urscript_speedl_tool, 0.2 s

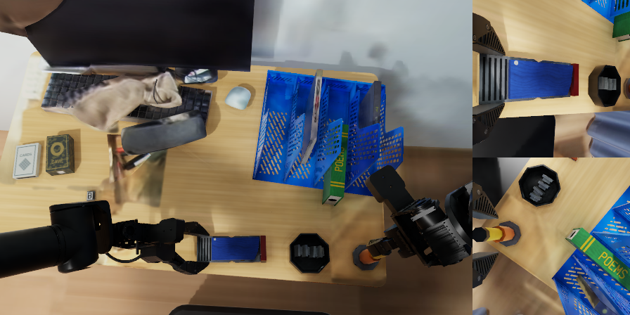R 311 884 135, -1 100 7, 85 -3 53, 45. L -80 1054 136, 64 77 1, 2 0 -100, 64. Camera 1071, 0 94 34, 100 0 0

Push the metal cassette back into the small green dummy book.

speedl(in_tool([0.110, -0.008, -0.015, -0.15, 0.42, 0.47]), a=5) # right
rq_move(147) # right
speedl(in_tool([0.000, 0.000, 0.000, 0.00, 0.00, 0.00]), a=5) # left
rq_move(201) # left
